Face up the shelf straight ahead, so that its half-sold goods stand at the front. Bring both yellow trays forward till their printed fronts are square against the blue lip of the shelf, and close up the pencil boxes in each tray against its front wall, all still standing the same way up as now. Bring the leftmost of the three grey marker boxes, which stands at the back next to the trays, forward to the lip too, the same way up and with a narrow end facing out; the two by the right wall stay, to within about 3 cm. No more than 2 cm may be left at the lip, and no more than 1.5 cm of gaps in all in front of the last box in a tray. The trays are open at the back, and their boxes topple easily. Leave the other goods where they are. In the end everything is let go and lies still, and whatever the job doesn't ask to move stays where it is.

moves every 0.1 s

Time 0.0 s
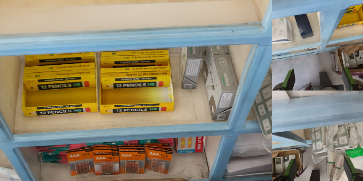C556 R589663366503587549600499496087e568624216 L409663346503587550600501493088e423656205

L508498497498492503500
L516496494495485505500
L523494492493478507500
L527491490492476508500
L527489489492474509500
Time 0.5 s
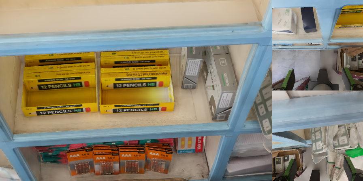C556 R589663366503587549600499496087e568624216 L415663344487589545599508513088e428656206

L526489490491474508500
L526493492493474508500
L527497493494474507500e534478517
L528503494496474507500e530484515
L530508494498474506500
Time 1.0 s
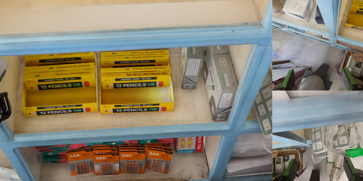C556 R589663366503587549600499496087e568624216 L424663340464588532588520544088e440653209

L532515495501475506500
L531519495503475507500
L531525496506475508500e523507507
L530528496508474509500e520508506
L530532497509475509500
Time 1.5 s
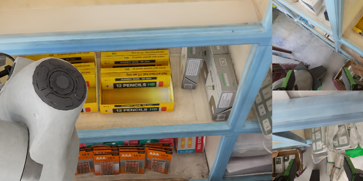C556 R589663366503587549600499496087e568624216 L435673338446581524567524570088e448656211

L530534498510476509500
L528536503511476509500
L525536508511476509500e532499517
L519536516512476508500e538495523
L517537521511477507500
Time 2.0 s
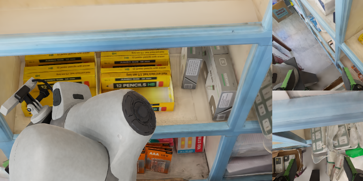C556 R589663366503587549600499496087e568624216 L443686339431570519543518589088e455660213

L514528520508483504500
L511528525508485503500
L510529529509485503500e538493533
L509528527509486502500e534493531
L508531530509486503500
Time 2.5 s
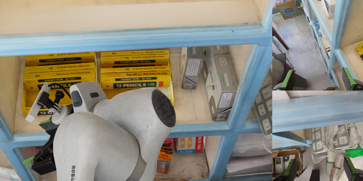C556 R589663366503587549600499496087e568624216 L446699348422561512521507598088e470661223

L507532532510486503500
L507531533510486503500
L505531536510486503500e538504545
L504531538509486504500e537506549
L504529538509487503500
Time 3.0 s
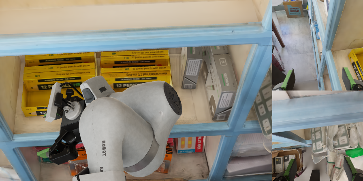C556 R589663366503587549600499496087e568624216 L447709358417555507505495600088e482664235

L504527541506490503500
L503523544504492503500
L502519544503494503500e524503554
L502513534502496502500e517499541
L501509531501497501500
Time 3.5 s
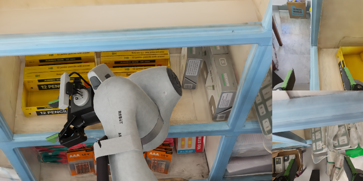C556 R589663366503587549600499496087e568624216 L447719373414551501495490599088e493667254

L501505526500499501500
L501502524499499502500
L500502522
L500500520
L499499518499500503500e504492521
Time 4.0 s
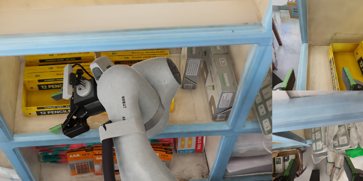C556 R589663366503587549600499496087e568624216 L448721381414550499494491599088e496667263

L498498516e503491518
L499499514
L500500513
L500499512
L500498510499500500500
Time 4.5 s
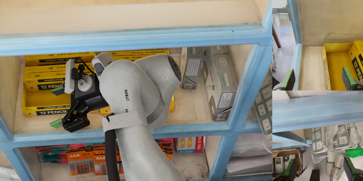C556 R589663366503587549600499496087e568624216 L447722385412548499494492599088e497668267

L500498507
L500498505
L500497504
L500497503
L501498503
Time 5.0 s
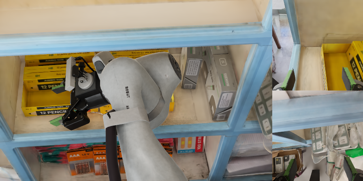C556 R589663366503587549600499496087e568624216 L447722386412548499495492600088e498667269

L501499502
hold
hold
hold
hold
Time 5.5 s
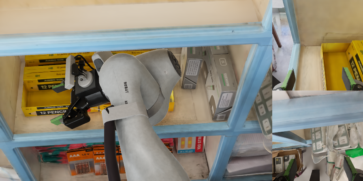C556 R589663366503587549600499496087e568624216 L447722386413549498494493600088e497665270

hold
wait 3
L499508500498500498500
L499517499496500495500
L499525499494500492500
L499532499492500488500
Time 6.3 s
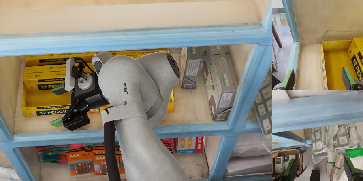C556 R589663366503587549600499496087e568624216 L447725386413550498494495600088e498664270

L501526492493500489500
L502517485495500491500
L503510477496500493500
L504507472497501494500
L503506467498501495500
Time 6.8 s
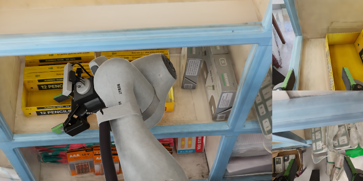C556 R589663366503587549600499496087e568624216 L447730383416554495494499600088e497662270

L503505464498501495500
L502505463499500495500
L501504463499499495500
L501503462499498495500e491498466
L501504461499498495500e490498466
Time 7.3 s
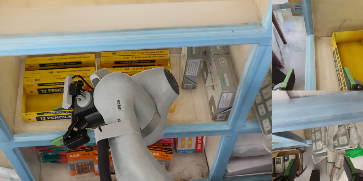C556 R589663366503587549600499496087e568624216 L448730375416554497496500600088e495661261

L501504462499498496500
L501504463499498496500
L501504465499497496500
L500504467499497496500
L500503473499497495500
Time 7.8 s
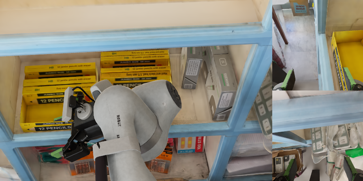C556 R589663366503587549600499496087e568624216 L449730367416554498497500600088e492661254

L499503478499497495500
L499503482499497495500
L499504484499497495500
L499504485499497495500
L499504485499497496500
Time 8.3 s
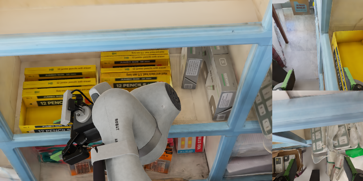C556 R589663366503587549600499496087e568624216 L449730366416554498497499600088e491661252

L498503495498497496500
L498501507498498498500
L498486512498499501500
L497471515498499504500
L498468529500500506500
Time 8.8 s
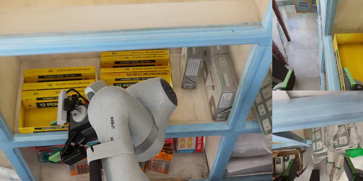C556 R589663366503587549600499496087e568624216 L448729364418556495493499600088e491660252

L498470544502501508500
L498480544501502508500e515517534
L496486551503501508500
L494488557506502509500
L494489555506503509500
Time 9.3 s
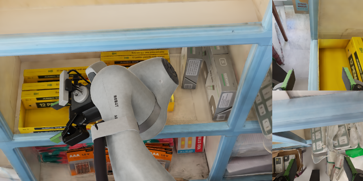C556 R589663366503587549600499496087e568624216 L448723376417556495491495600088e495660261

L493490556510503509500
L493491552512503509500
L493493549513503509500
L495494540510503508500e507521519
L495496536510503507500e506518517
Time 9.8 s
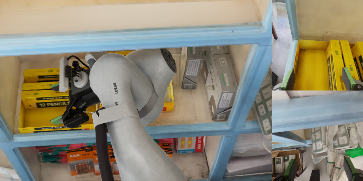C556 R589663366503587549600499496087e568624216 L447722387417555501491485598088e497663268

L496496534509503506500
L496496532509503506500
L496496530508502506500
L496497529507502506500
L496497529507502506500e504513515
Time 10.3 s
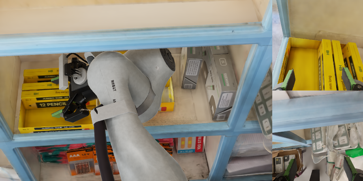C556 R589663366503587549600499496087e568624216 L447721392417556506491477597088e497663270

L496497529507503505500e504513514
L496498528507503505500
L496497524505502506500
L497498520503502506500
L497498518502502506500
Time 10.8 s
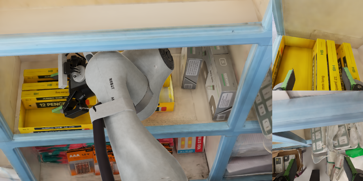C556 R589663366503587549600499496087e568624216 L447721395418556509491472596088e497663271

L498498518502502506500
L498498518502502506500
L497498518502503506500
L496497516502502506500
L496497512501502505500
L497496506501501504500
